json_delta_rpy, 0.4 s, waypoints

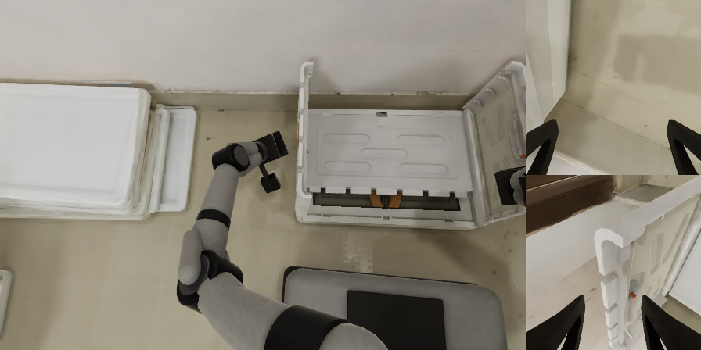R 399 -253 311, 36 -64 -67, -1 72 -69, 46. L 514 317 103, 44 -15 -88, -33 89 -32, 89. Camera 161 228 969, 30 10 -95, 9 -99 -8

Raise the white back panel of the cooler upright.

{"right": {"position": {"x": 3.2, "y": 59.4, "z": -28.1}, "rotation": {"roll": 22.4, "pitch": -7.5, "yaw": -16.0}}, "left": {"position": {"x": 0.0, "y": 0.3, "z": 0.0}, "rotation": {"roll": 0.1, "pitch": 0.0, "yaw": 0.0}, "grip": 1.00}}
